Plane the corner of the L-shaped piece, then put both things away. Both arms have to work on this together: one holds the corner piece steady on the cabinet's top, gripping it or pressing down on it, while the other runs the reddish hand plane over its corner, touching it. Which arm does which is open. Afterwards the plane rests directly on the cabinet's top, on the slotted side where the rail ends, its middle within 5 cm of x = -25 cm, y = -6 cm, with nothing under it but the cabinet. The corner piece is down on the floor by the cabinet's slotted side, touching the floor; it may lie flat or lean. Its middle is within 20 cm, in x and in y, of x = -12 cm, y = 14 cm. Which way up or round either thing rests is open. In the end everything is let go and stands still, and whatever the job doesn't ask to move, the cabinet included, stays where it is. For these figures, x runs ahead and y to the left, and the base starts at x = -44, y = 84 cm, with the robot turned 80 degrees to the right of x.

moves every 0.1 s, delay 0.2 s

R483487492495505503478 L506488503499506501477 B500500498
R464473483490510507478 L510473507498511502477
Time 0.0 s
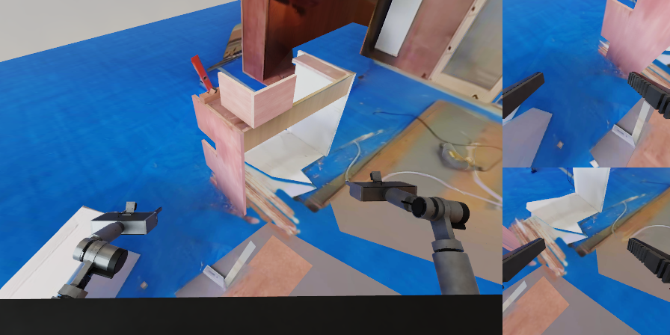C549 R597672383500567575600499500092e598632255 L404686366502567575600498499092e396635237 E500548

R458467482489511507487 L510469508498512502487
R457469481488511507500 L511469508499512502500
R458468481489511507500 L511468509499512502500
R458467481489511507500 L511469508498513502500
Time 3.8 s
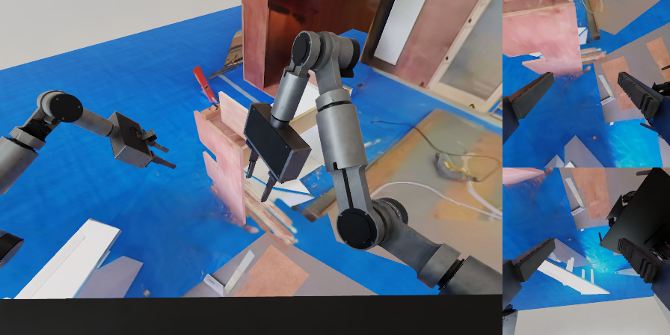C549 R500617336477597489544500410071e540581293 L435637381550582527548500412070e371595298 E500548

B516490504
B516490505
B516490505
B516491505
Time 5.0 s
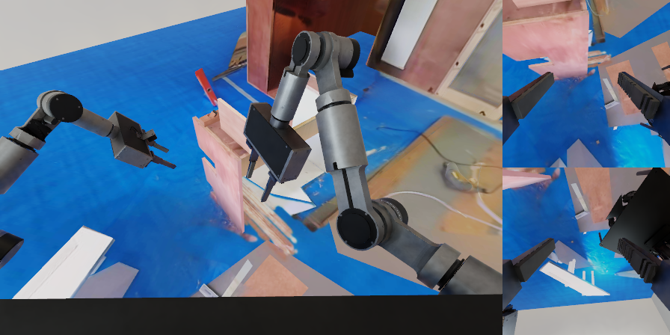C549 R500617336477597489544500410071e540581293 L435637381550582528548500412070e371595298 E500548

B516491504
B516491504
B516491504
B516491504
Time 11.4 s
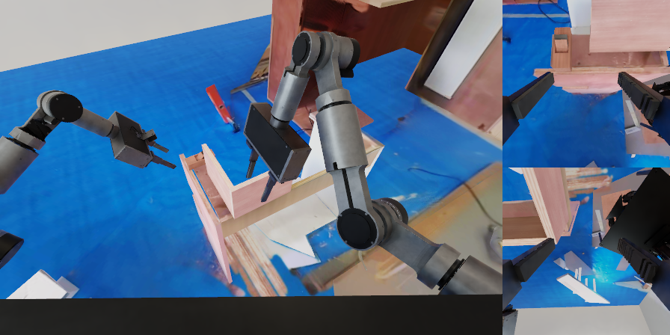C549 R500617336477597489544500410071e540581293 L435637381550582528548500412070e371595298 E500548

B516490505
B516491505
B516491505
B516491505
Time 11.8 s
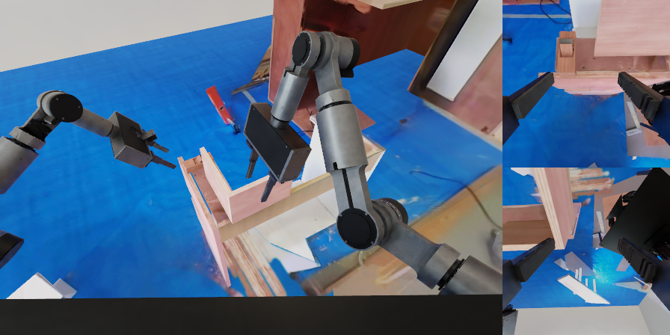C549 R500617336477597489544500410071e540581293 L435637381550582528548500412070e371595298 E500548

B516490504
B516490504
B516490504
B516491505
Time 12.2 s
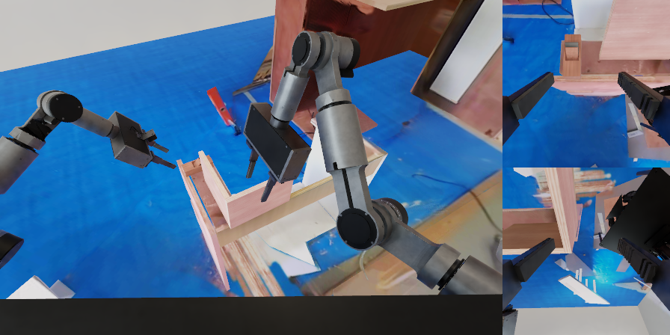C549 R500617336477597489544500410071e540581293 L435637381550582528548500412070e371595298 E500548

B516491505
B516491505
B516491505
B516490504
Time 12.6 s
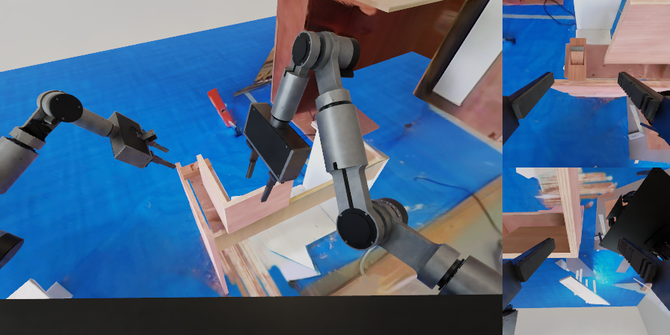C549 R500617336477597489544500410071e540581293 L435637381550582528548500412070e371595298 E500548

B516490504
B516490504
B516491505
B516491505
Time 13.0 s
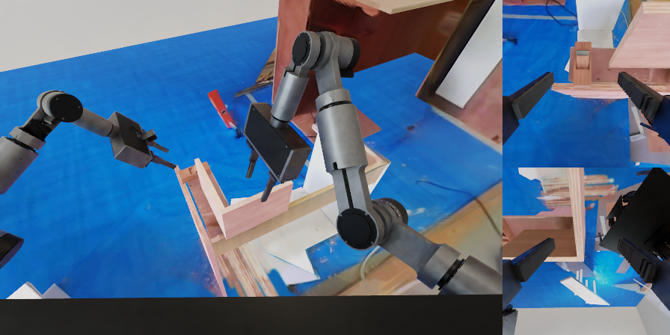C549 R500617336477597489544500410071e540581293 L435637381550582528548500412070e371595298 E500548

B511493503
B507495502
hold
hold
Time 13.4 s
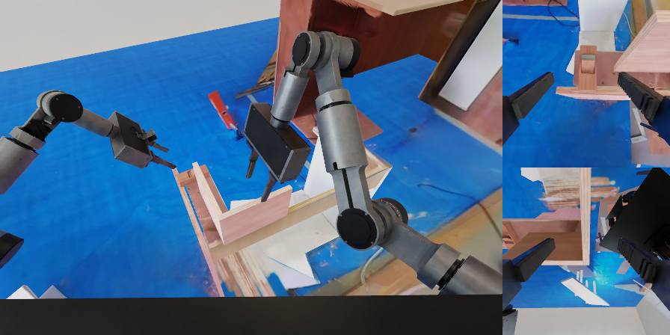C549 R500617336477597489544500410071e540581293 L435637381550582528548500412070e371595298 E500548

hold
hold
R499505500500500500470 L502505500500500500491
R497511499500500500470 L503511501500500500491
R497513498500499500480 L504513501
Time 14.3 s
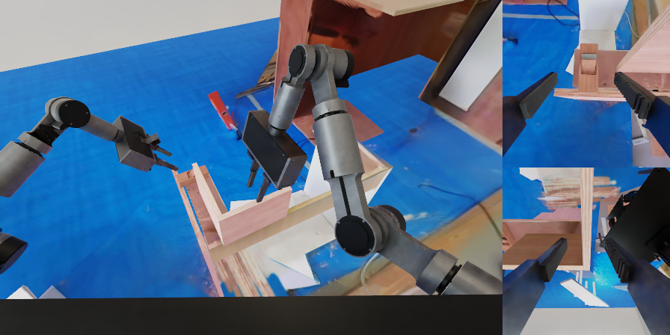C549 R499622335477597489545500411042e540584291 L436642381550582528548500412062e372597297 E500548

R498510499 L503510500
R498509499 L504510500
R497511498 L504512502501501500500
R497513498 L504513502
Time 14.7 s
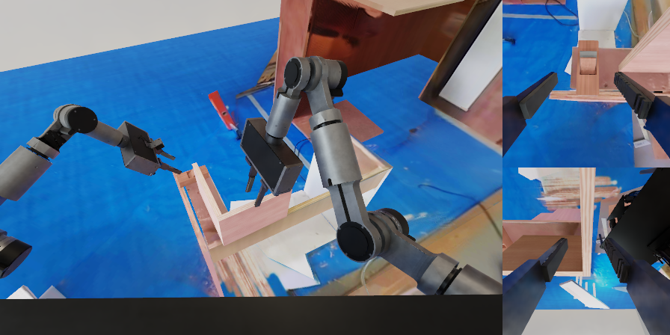C549 R498626335477597489545500411042e541587291 L438647382551582527547500412062e374599297 E500548

R498510499 L503510501
R498509499 L504510501
R497511498e505507500 L505511502
R497512498e506507501 L505511502
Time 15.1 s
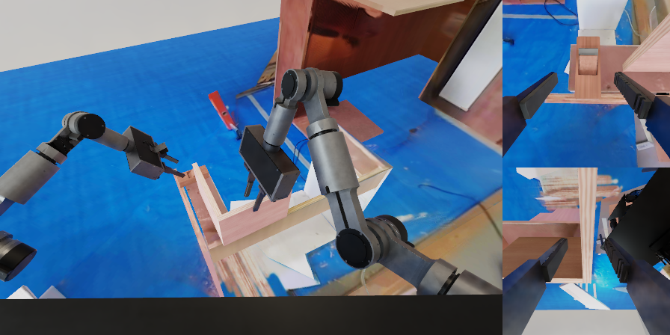C549 R497631334477597489545500410041e541590289 L439652382551581527546501411062e375601296 E500548

R498510499 L505509501500501500500
R498508499 L505508501
R498508499 L504508502
R498508499 L504508502
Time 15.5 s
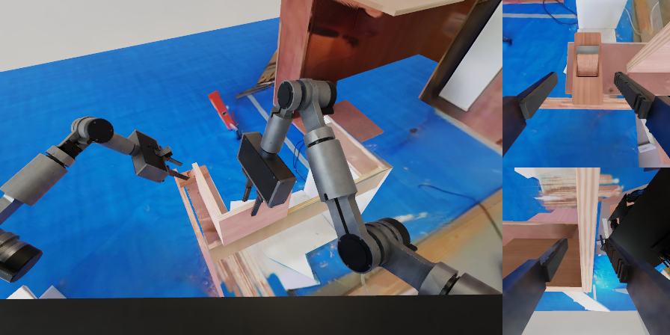C549 R496635334477597489545500411041e542592289 L441656383552581527546501411062e377602297 E500548

R498507499 L504507502
R499506499 L504505502
R499506499 L503505501
R499504500 L502503501
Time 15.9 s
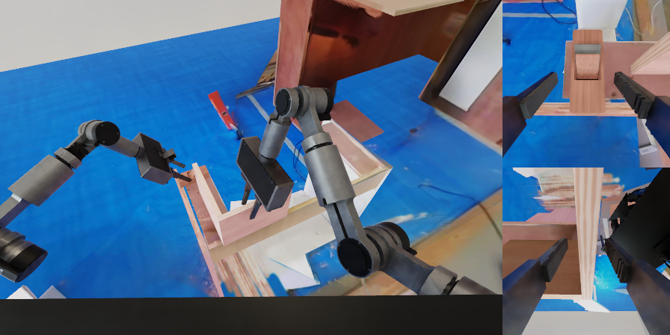C549 R495639333477597489545500411041e542594288 L443659384552581527545501411062e379602297 E500548

R499503500e505502503 L502502501
R499504499e505502503 L502503501
R499504500 L502504501
R499503500 L502504501
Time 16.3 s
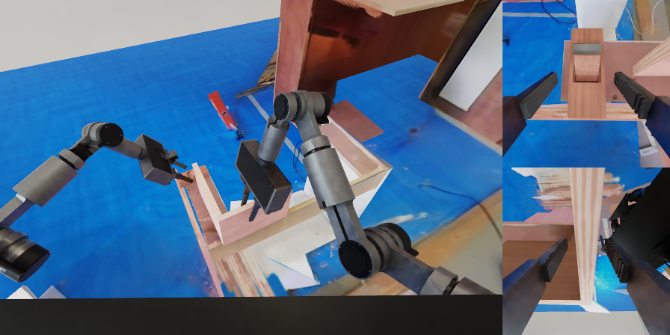C549 R495641333477597489545500411041e543595287 L444661384552581527545501411062e381602297 E500548

R499503499 L502503501
R499504499 L502502501
R499503500 L502503501
R499503500 L502503501
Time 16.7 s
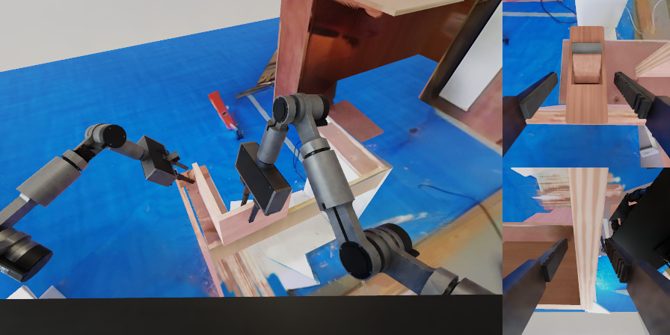C549 R494642333477597489545500411041e543596287 L445663385552581527545501411062e382603297 E500548

R499503499 L502502501
R499503499 L502503501
R499503500 L502503501
R499504500 L502503501
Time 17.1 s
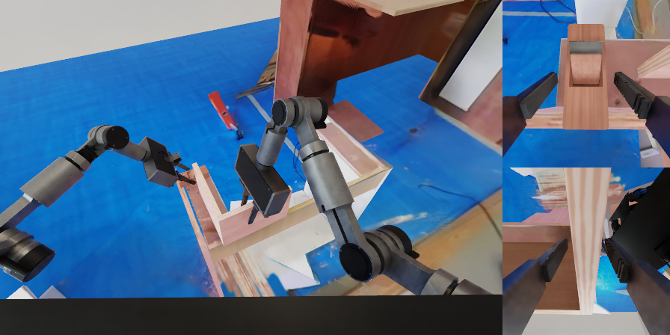C549 R494644333477597489545500411041e543596287 L445664385552581527545500411062e383603298 E500548

R500503500e505502503 L501502501
R500501500499500500460e505501504 L501500500500500500460
R500500500499500500460 L500499500500500500460
R500499500500500500470 L500500500500500500460
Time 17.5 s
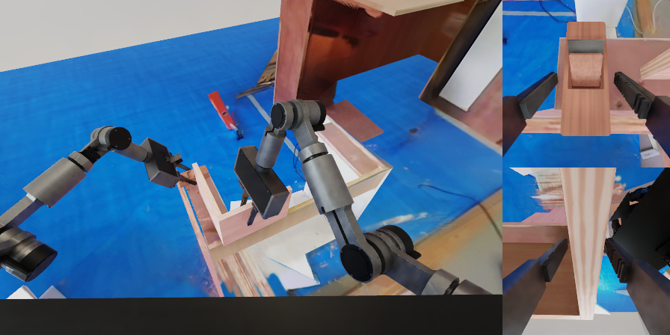C549 R494645332477597488545500411036e544597287 L446665385552581527545500411057e383603298 E500548

R500499500500500500483 L500500500500500500460
R500500500500500500486 L500500500500500500460
R500500500500500500486 L500500500500500500460
R500500500500500500486
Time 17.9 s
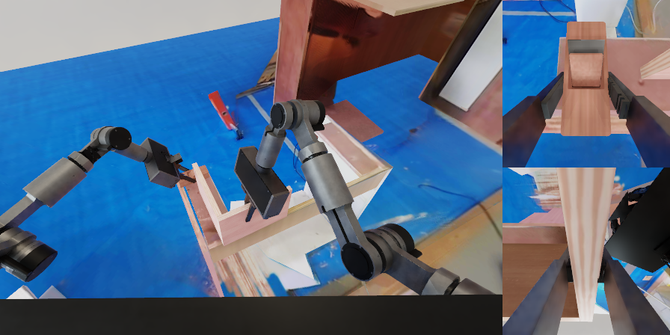C549 R494645332477597488545499411015e544597287 L446665385551581527545500411040e383603298 E500548

hold
R500501500
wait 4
L498478499
L496456498
L494449499
L494449498
L495449498
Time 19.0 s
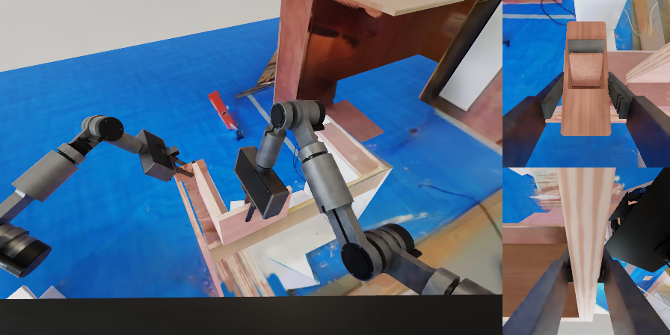C549 R494645332477597488545499411015e544597287 L445654384551582526545500411040e381600299 E500548

L495448498
L494448499
L495448499
L498470499
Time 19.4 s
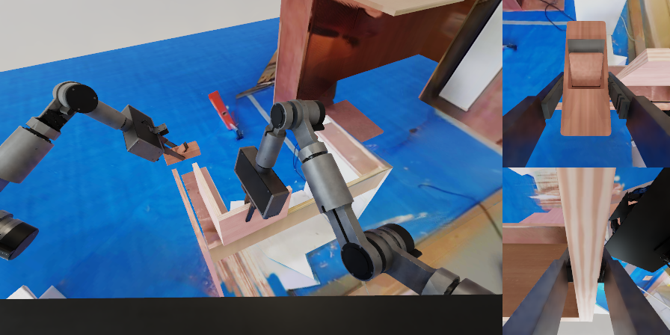C549 R494645332477597488545499411015e544597287 L443632383551582526545500411040e377592303 E500548

L500492500
hold
hold
hold
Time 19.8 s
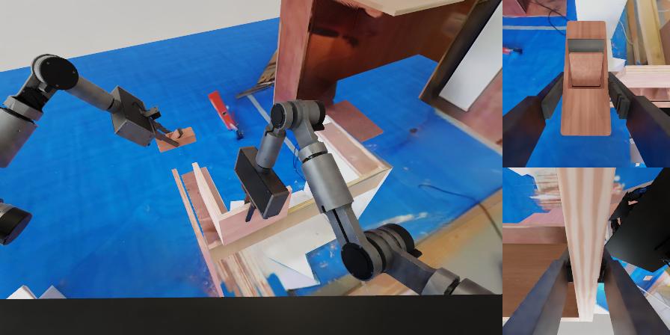C549 R494645332477597488545499411015e544597287 L442620383551581527545501411040e376586305 E500548

L508502492499504501490e503500501
L530507471499516502490e511503503
L554512444499530502490e519506505
L566513421498540501490e526508505
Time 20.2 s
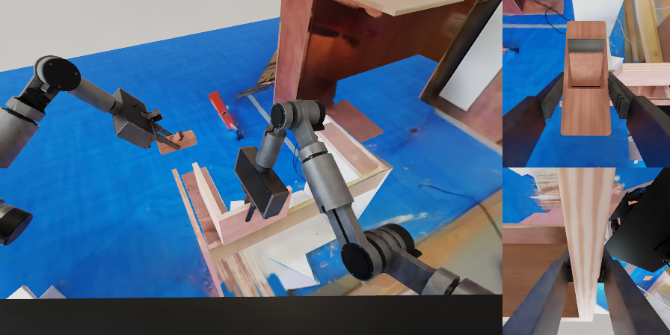C549 R494645332477597488545499411015e544597287 L445622380552582523540500408040e377587305 E500548

L565511406498546501490e531508506
L555506403499548500490e532507505
L541502409499544498490e530507503
L526500427500535497490e524506501
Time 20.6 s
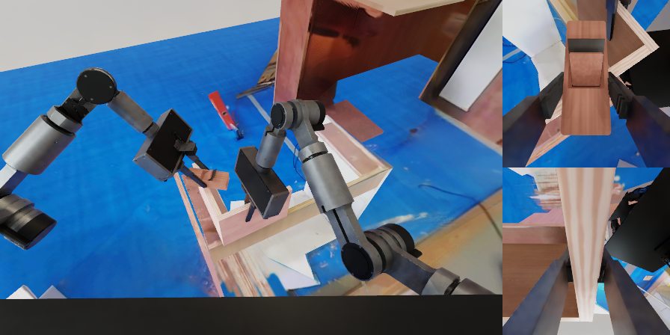C549 R494645332477597488545499411015e544597287 L471626345554583488478499402040e388590308 E500548

L513499456500522498490e514503500
L504499484500508499490e506500501
L501500498
hold
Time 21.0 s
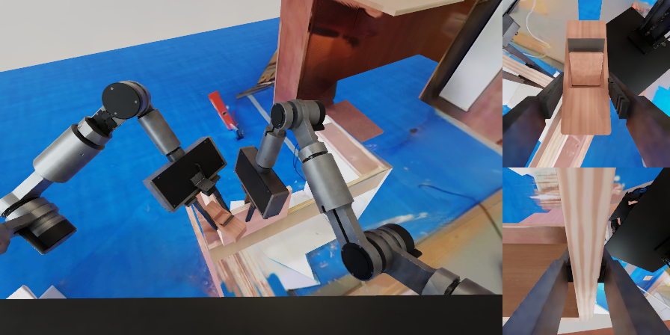C549 R494645332477597488545499411015e544597287 L481626319546582465439500421040e396592308 E500548

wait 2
L500501500
L500503500
L499504500
L500502499
L500502500
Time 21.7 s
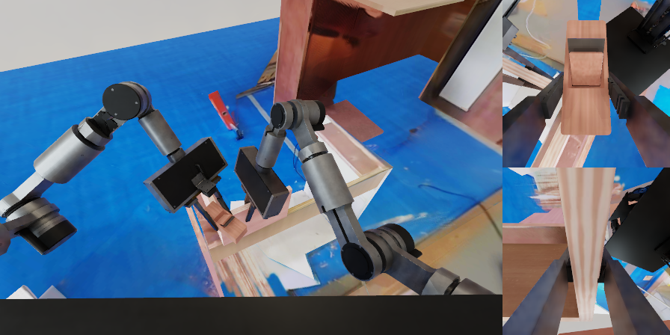C549 R494645332477597488545499411015e544597287 L481627319546582465438501421040e396592308 E500548

L500504500
L500504500
L500502500
L500502500
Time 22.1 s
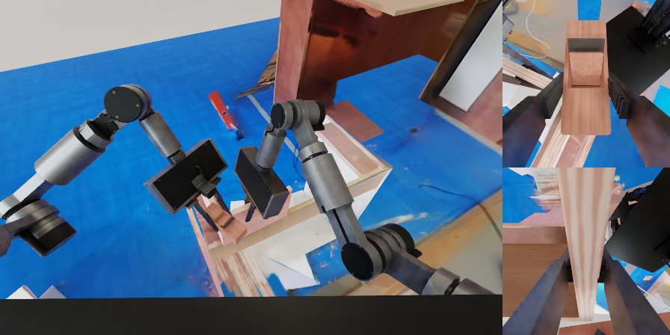C549 R494645332477597488545499411015e544597287 L481628319546582465438501421040e396593308 E500548

L500504500
L500504500
L500502500
L500500500
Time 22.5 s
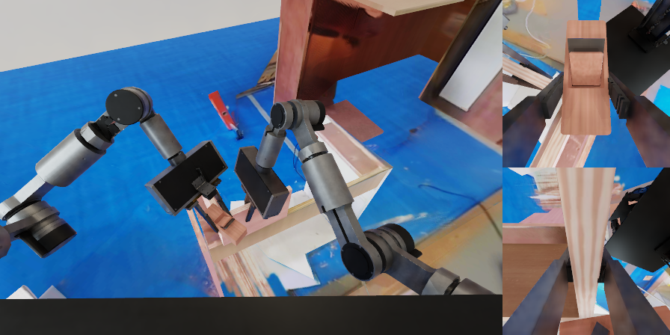C549 R494645332477597488545499411015e544597287 L481629319546582465438501421040e396593307 E500548

hold
L500500500
L499499500
hold
L497500506
L495501511
L495501513
L494500513
L493500513
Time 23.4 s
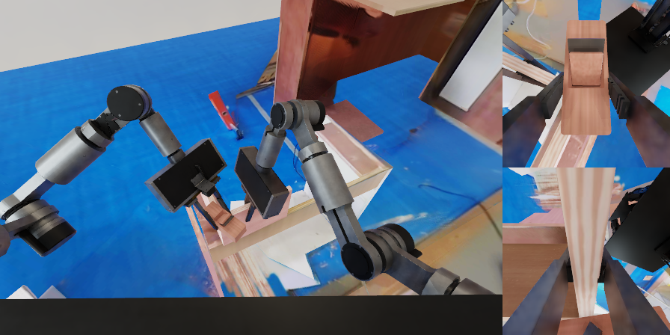C549 R494645332477597488545499411015e544597287 L481629321547581465438501421040e396592308 E500548

L493500513
L493500514
L493500513
L493500513
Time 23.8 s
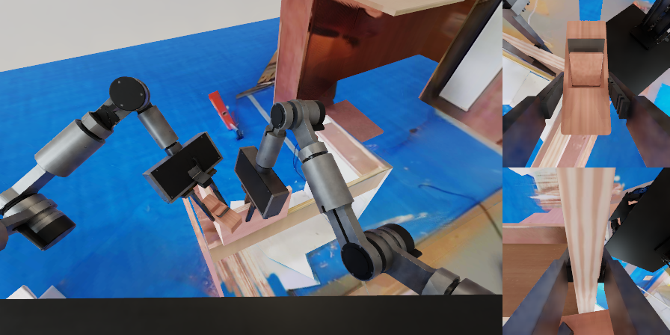C549 R494645332477597488545499411015e544597287 L478629327547581465438501421040e396590309 E500548

L494500513
L493500513
L493500513
L493500513
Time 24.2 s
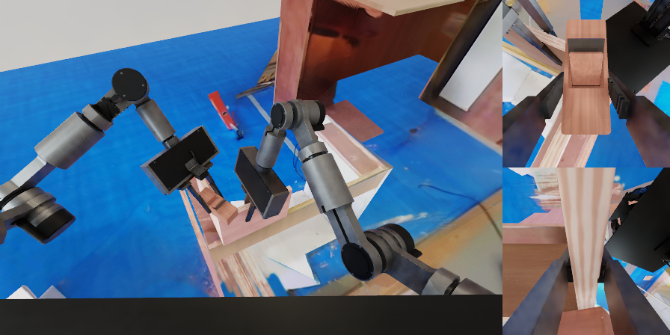C549 R494645332477597488545499411015e544597287 L475629332547581465438502421040e396587310 E500548

L494500513
L494500513
L498496504
L502492495
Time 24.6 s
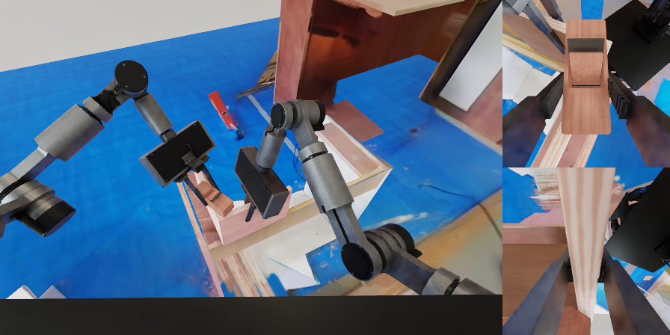C549 R494645332477597488545499410015e544597287 L473629338547581465438502421040e397584312 E500548

L504494490
L506498488
L506499488
L506499488
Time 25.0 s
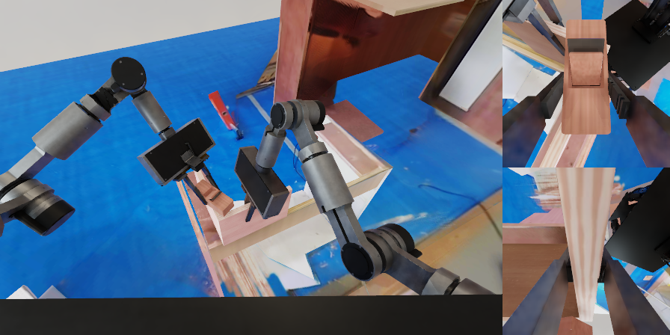C549 R494645332477597488545499410015e544597287 L473627336546582466438502421040e397584312 E500548

L506499488
L506499488
L506500488
L506501488
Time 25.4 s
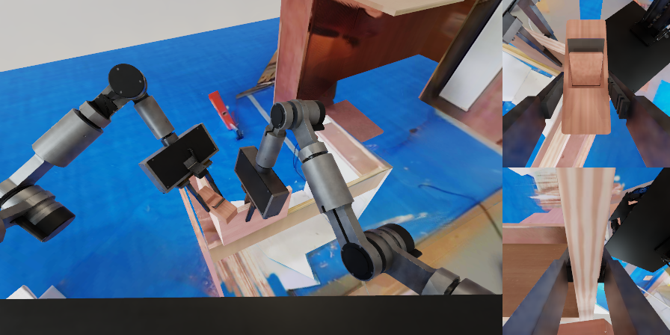C549 R494645332477597488545499410015e544597287 L476627331546582465438501422040e396587311 E500548

L506501488
L506501488
L506501488
L505501489
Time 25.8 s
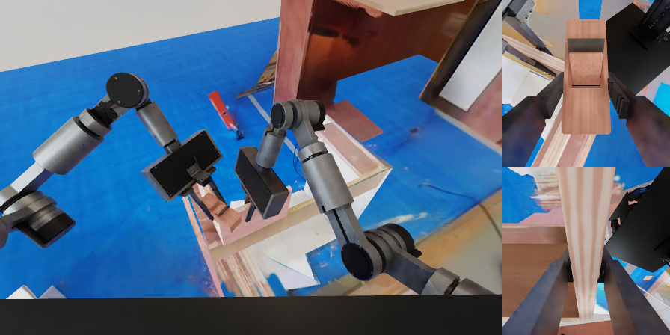C549 R494645332477597488545499410015e544597287 L478627325546582465438501422040e396590309 E500548

L505504490
L505506490
L500505499
L496503509
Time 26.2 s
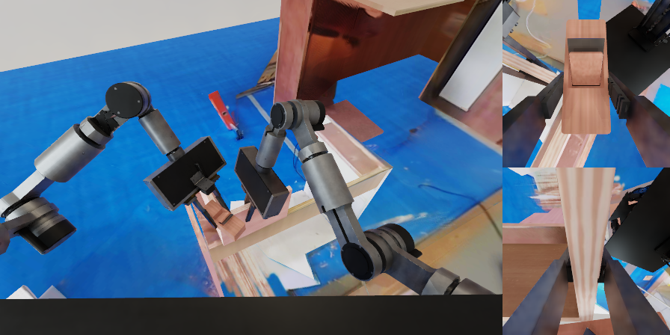C549 R494645332477597488545499410015e544597287 L481628321546582465438501422040e396592308 E500548

L495501511
L494500511
L493500512
L493500513
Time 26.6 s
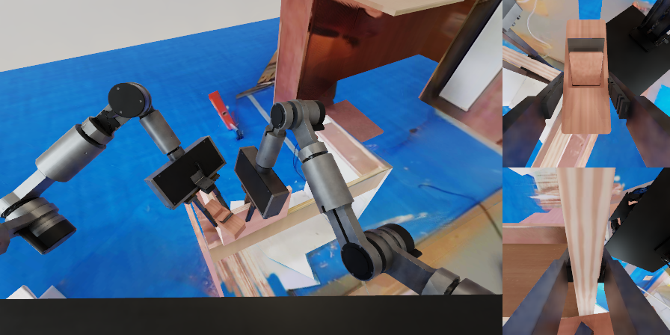C549 R494645332477597488545499411015e544597287 L480629323547581465438502421040e396592308 E500548

L493501514
L493501514
L493500513
L493500513
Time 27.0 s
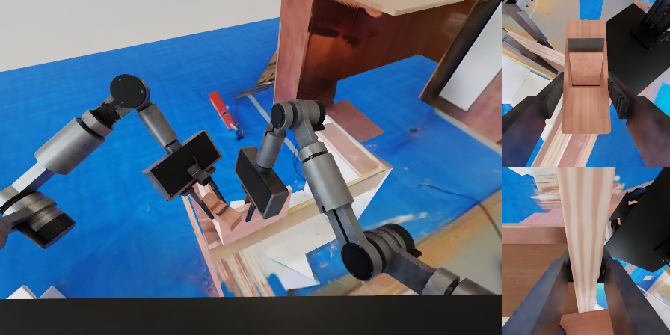C549 R494645332477597488545499411015e544597287 L478629328547581465438502421040e396589309 E500548

L493500513
L494500513
L493500513
L493500513
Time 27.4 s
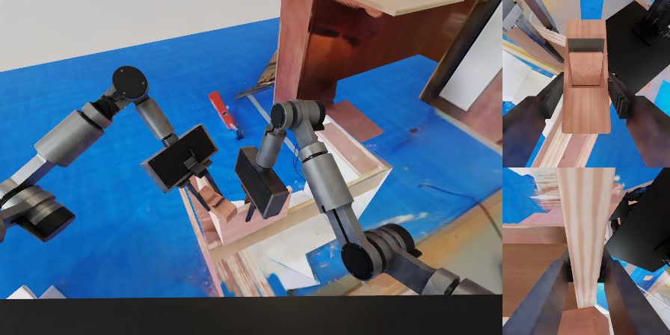C549 R494645332477597488545499410015e544597287 L475629334547581465438502421040e396586311 E500548

L493500513
L489490504
L485480496
L475475488
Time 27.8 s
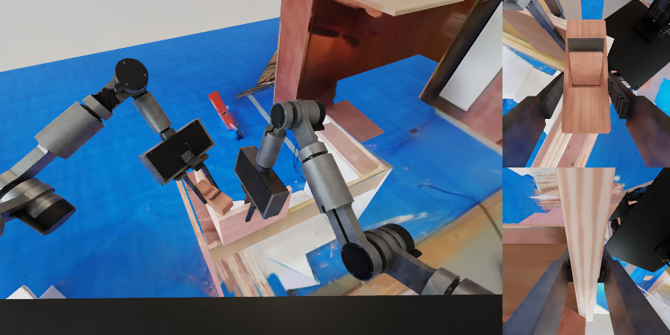C549 R494645332477597488545499410015e544597287 L471629338546581465438501421040e396583312 E500548

L467472484
L479484490e486502496
L494497498e500503499
hold
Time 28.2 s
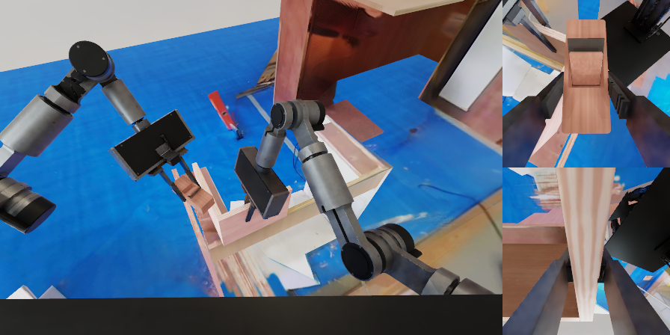C549 R494645332477597488545499411015e544597287 L461619334546582465438501421040e388582311 E500548

hold
hold
R514487503
R529475506
R534471507
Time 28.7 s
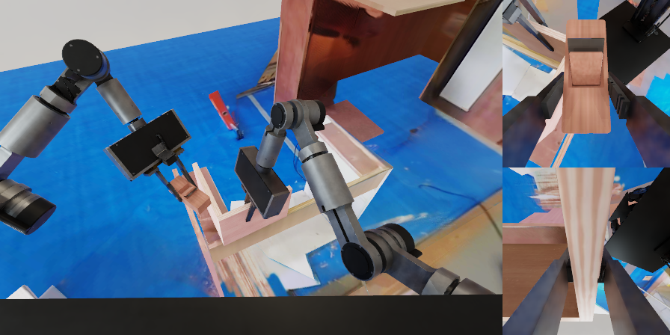C549 R495645332478597488545499411015e545597288 L460619333546582465438501421040e387583310 E500548

R534471507
R533471507
R533471507
R519483504
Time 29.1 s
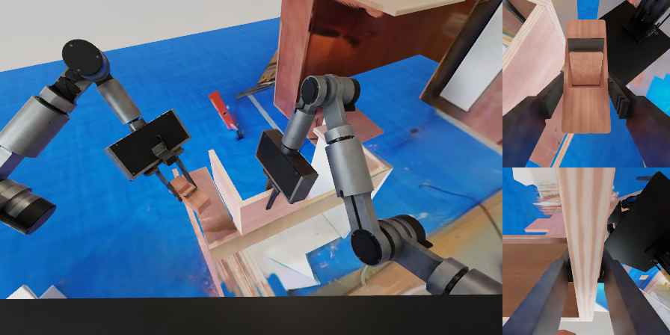C549 R509633335478597488544499410015e550596293 L460619333546582465438501421040e387583310 E500548

R505496501
hold
hold
hold
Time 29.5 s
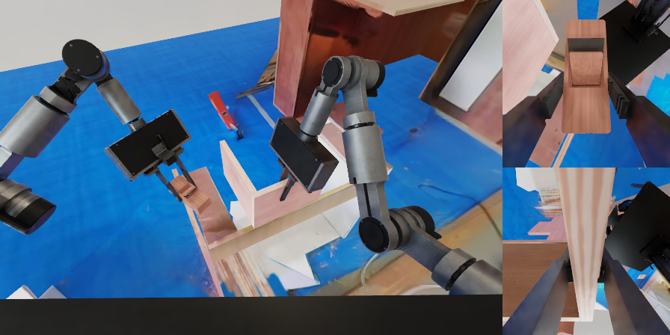C549 R516627337478597487544499410015e554594296 L460619333546582465438501421040e388584310 E500548

L504507503499500500490e504502500
L514529510498499498490e511508499
L523557515498499498490e518515497
L523578515e523519496
L516585510500500501490e524520494
L509576503501501502490e520518493
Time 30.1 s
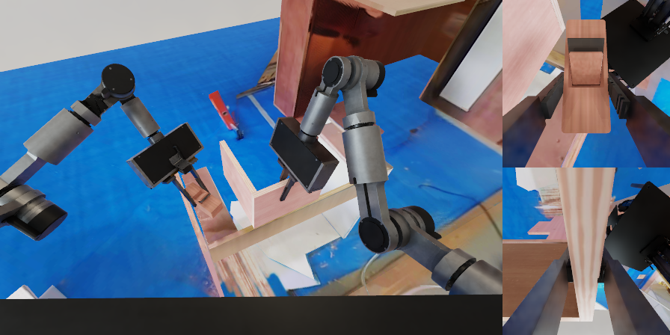C549 R516627337478597487544499410015e554594296 L467636339548580464439501421040e393587310 E500548

L503550499501501502490e512511495
L501518499e504505498
L500502500
hold
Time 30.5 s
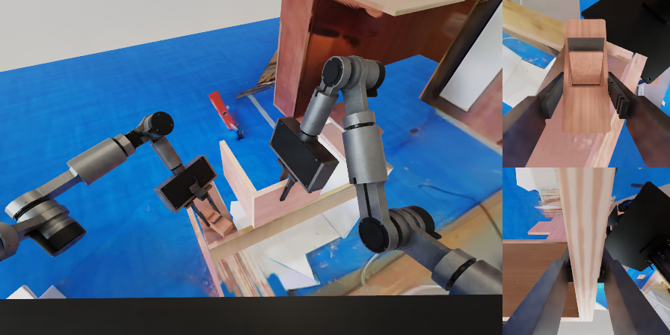C549 R516627337478597487544499410015e554594296 L470662340546582464438500421040e401593308 E500548

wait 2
L500502500
L500503500
L500504500
L500503500
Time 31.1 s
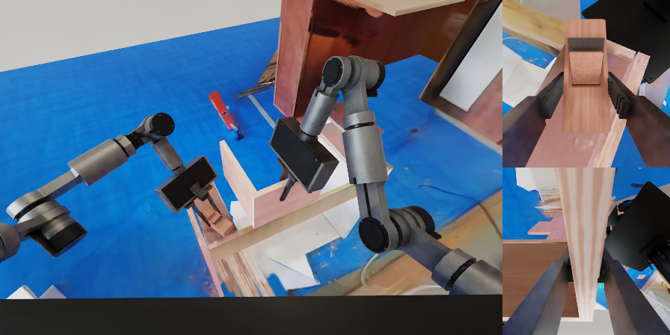C549 R516627337478597487544499410015e554594296 L470663340545582464438500422040e401594308 E500548

L500502500
L500503500
L500504500
L500503499
